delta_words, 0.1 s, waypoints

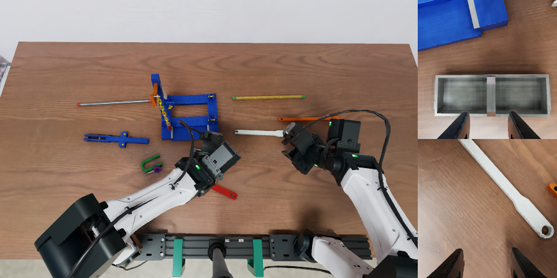R 253 700 221, -36 83 43, 67 -9 73, 37. L 6 733 198, 7 87 49, 98 3 -18, 30. Camera 796, 1 94 34, 100 -1 0

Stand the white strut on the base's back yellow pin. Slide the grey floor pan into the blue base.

R left 11 up 1 away 40 tipnear 2 ccw 18 tipright 3 close 1 L right 1 up 1 away 5 ccw 1 tipright 1 close 1
